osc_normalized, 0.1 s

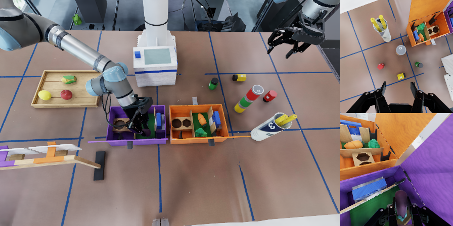R 601 -74 68, 52 33 -79, 82 -45 36, 35. L 367 514 316, 1 0 -100, -36 -93 0, 75. Camera 850 -8 793, -43 7 -90, 7 100 5

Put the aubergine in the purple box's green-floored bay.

[0.000, 0.001, -0.036, 0.000, 0.000, 0.000, 1.00, 0.000, 0.000, 0.000, 0.000, 0.000, 0.000, -0.71]
